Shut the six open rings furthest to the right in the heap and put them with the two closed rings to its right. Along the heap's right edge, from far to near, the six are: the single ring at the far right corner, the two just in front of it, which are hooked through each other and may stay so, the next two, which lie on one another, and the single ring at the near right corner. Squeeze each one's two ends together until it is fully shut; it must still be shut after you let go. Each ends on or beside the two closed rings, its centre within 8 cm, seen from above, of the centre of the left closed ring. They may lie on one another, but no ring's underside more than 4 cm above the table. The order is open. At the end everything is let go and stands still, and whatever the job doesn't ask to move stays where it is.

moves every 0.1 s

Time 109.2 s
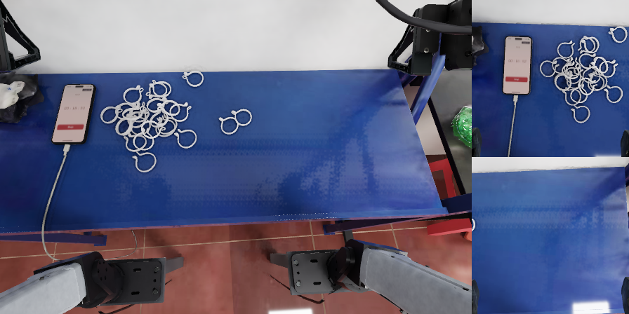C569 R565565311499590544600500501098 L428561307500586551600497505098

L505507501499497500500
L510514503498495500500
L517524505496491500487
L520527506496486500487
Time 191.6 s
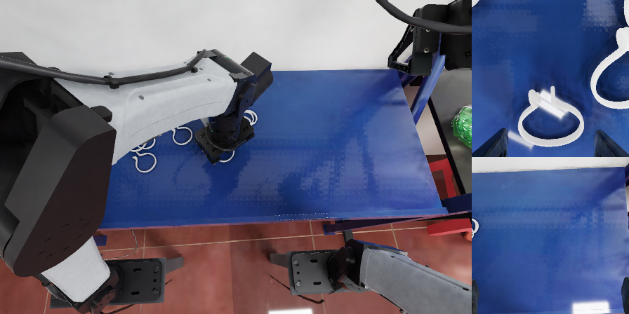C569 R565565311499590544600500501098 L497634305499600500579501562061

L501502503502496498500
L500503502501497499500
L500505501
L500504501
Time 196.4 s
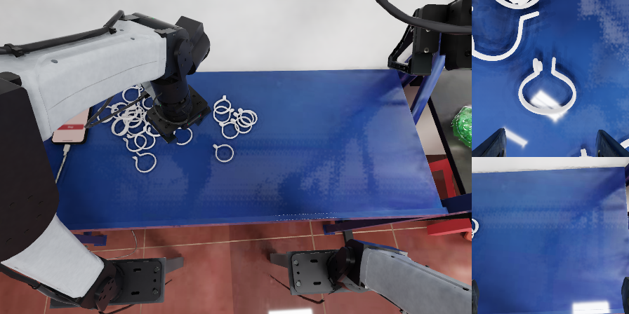C569 R565565311499590544600500501098 L475628314499600498573502568063

L494499506504501498500
L495499507504501498500
L496498509504501498500
L498497509504501498500
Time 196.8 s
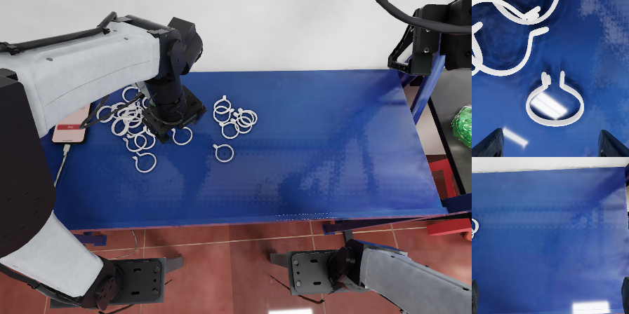C569 R565565311499590544600500501098 L472630314499600498573502568067

L500497507504501498500
L501497506504501498500
L502497505504501499500
L502497504503500499500
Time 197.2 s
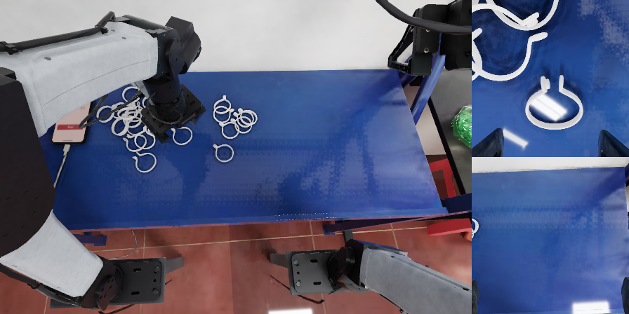C569 R565565311499590544600500501098 L472630315499600499573501568067

L502497504503500499500
L501496504503500499500
L501497503
L501497502
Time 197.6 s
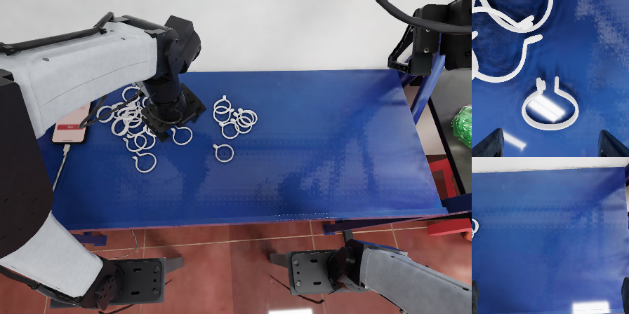C569 R565565311499590544600500501098 L472629316500600500573500568067

L501498501
hold
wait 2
L499506499
L499512499
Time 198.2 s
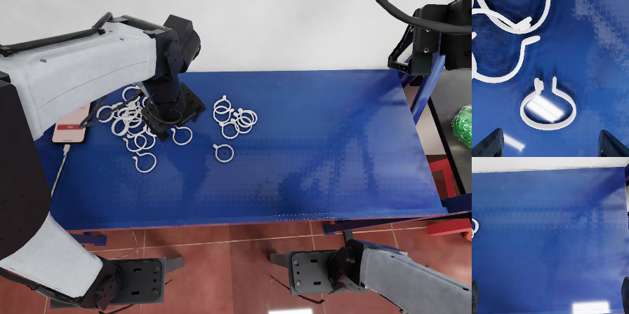C569 R565565311499590544600500501098 L472630316500600501573499568067

L498515499
L499515501
L499514502
L499514502
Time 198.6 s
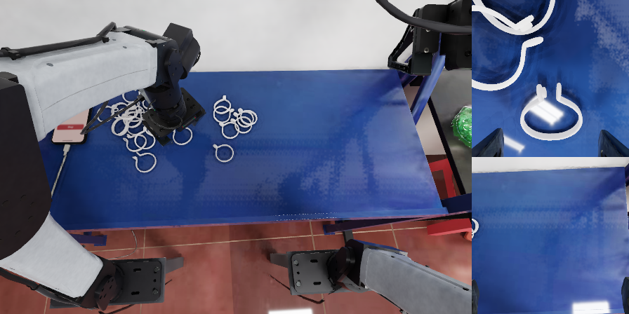C569 R565565311499590544600500501098 L472633315501600502573498568067

L499515502
L499514501
L499514501
L498515499
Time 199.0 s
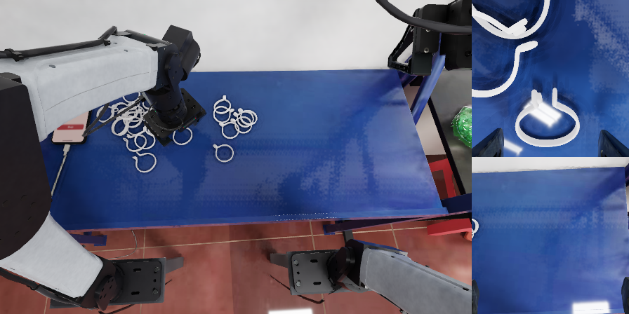C569 R565565311499590544600500501098 L472634316501600504573496568067

L498515499497501501500
L498514498497501501500
L498512498497501501500
L498511498497500501500
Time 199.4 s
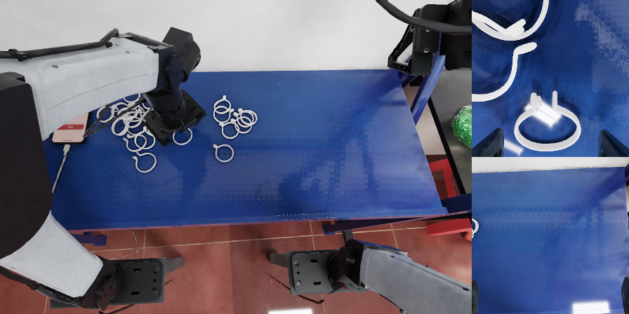C569 R565565311499590544600500501098 L472635316501600504574496567067

L498511498497500501500
L498511498496500501500
L498509498497500501500
L499505499
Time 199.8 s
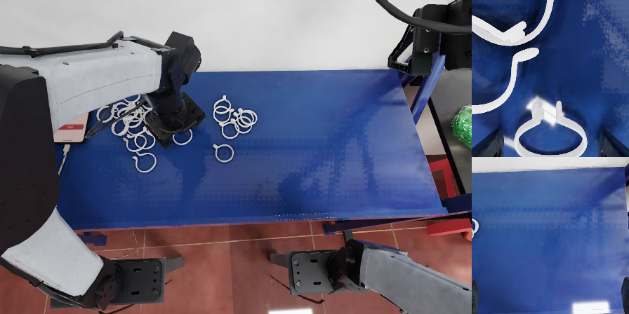C569 R565565311499590544600500501098 L471637316500600502574499567067

hold
hold
hold
L500499500500500500466
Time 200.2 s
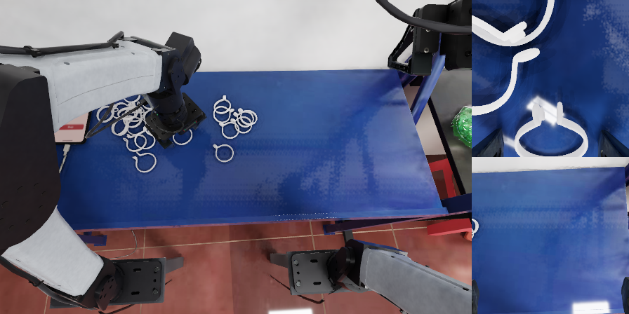C569 R565565311499590544600500501098 L471637316500600501574499567059

L500499500500500500466
L500499500500500500482
L500499500500500500492
L500499500500500500492
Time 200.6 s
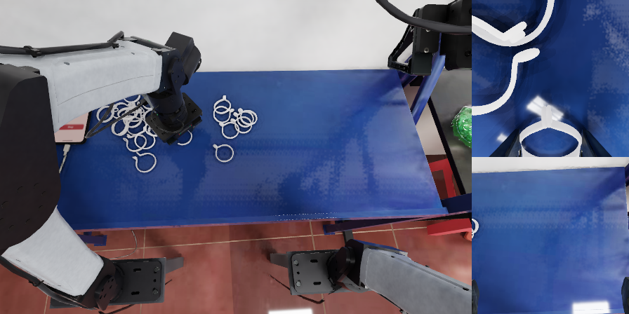C569 R565565311499590544600500501098 L471637316500600501574499567042

L500499500500500500492
L500494500
L501489500
L510477501500500500460
L519466503
L529469504
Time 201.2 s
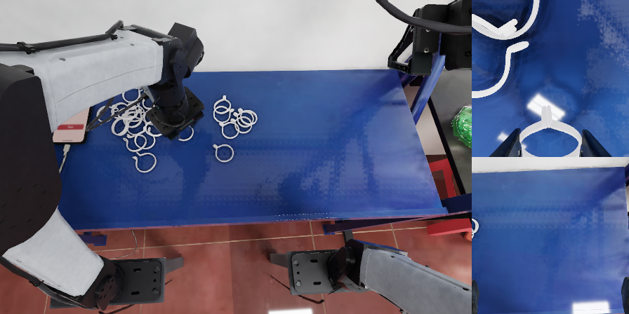C569 R565565311499590544600500501098 L474632317501600502574498567042

L534479499
L530489495
L523496494497497501490
L516504496497496501490
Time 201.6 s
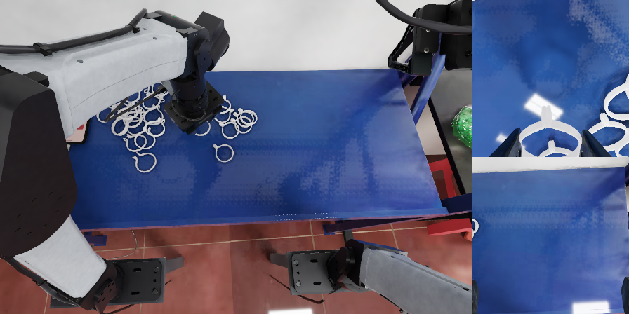C569 R565565311499590544600500501098 L483628318501600503575497566042

L512508497498496501490
L511509498499497501490
L511507499
L511507501
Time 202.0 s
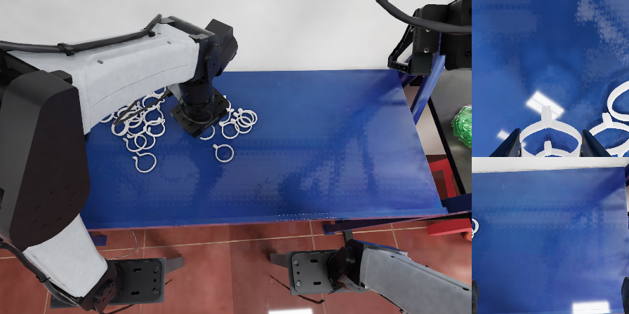C569 R565565311499590544600500501098 L486631316500600500575500567042

L510505503
L508507503
L506508503
L505506503
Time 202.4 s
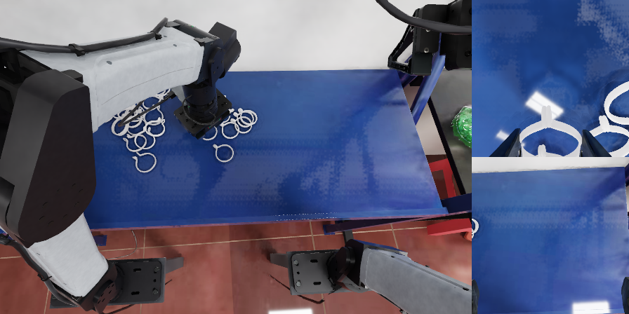C569 R565565311499590544600500501098 L487632317500600501574499567042

L504505501
L504504500
L503504499
L503504498
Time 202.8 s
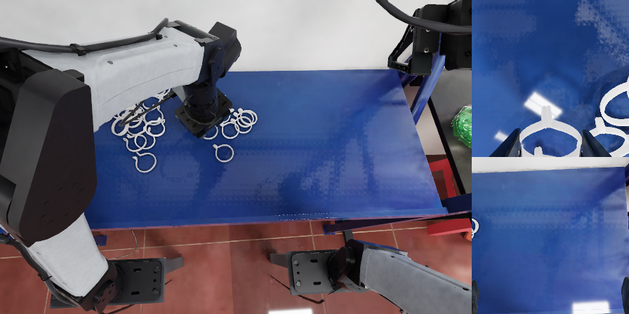C569 R565565311499590544600500501098 L487632317501600502574498567042

L503504498
L502504498
L501503499
L499502499
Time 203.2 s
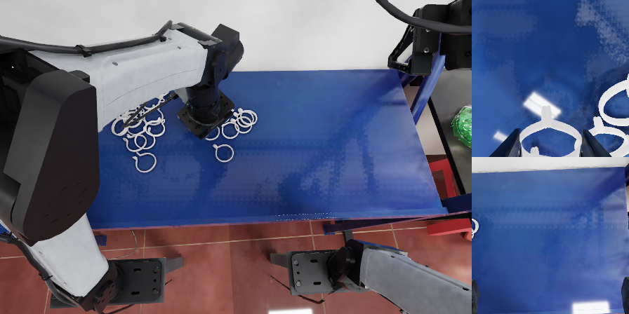C569 R565565311499590544600500501098 L488633317501600502574498568042

hold
hold
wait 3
L499500500500500500514
L499500500500500500514
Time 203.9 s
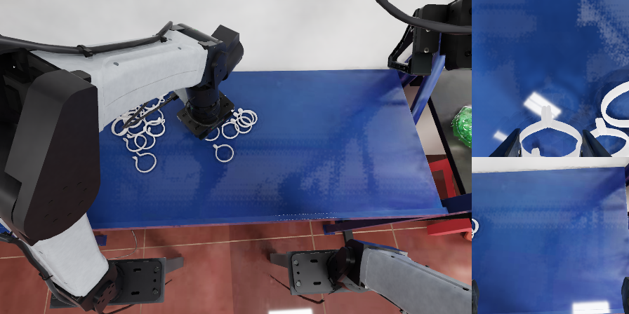C569 R565565311499590544600500501098 L488634317500600501573499568048

L499500500500500500513
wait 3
L500494501
L500488501
L505473503500500500507
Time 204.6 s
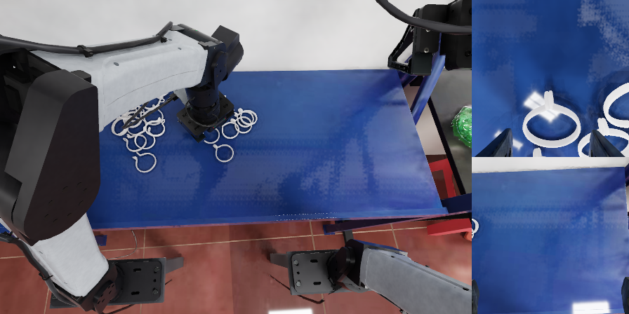C569 R565565311499590544600500501098 L488633317500600501573500568056

L509459506500500500508
L517445510501500499517
L520443508500500500513
L516454501497500502513
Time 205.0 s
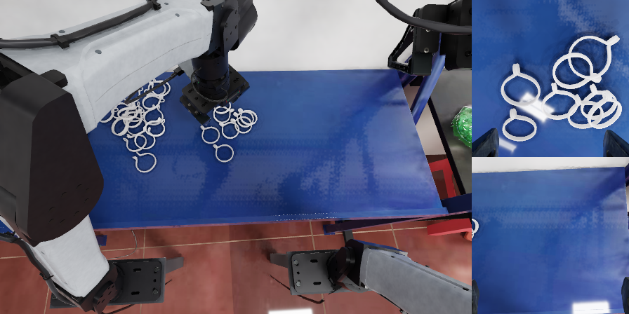C569 R565565311499590544600500501098 L494617323504600507574493567075

L510469496495500503506
L500487490493499504500
L496495489494499504500
L496498492496499503500
